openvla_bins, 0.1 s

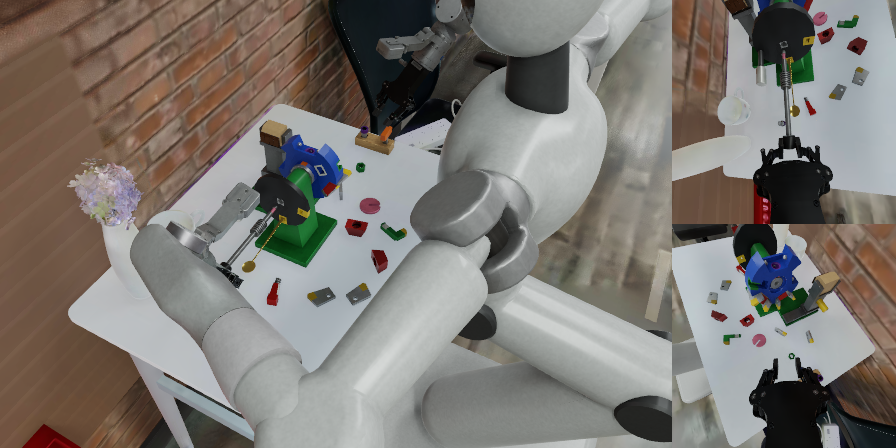R 108 -245 1319, -56 75 35, -59 -66 46, 31. L -205 85 1051, 6 15 99, 86 49 -13, 22. Camera 983, 0 -68 -73

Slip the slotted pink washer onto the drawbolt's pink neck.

131 129 131 126 131 128 116 128 128 128 128 128 128 0
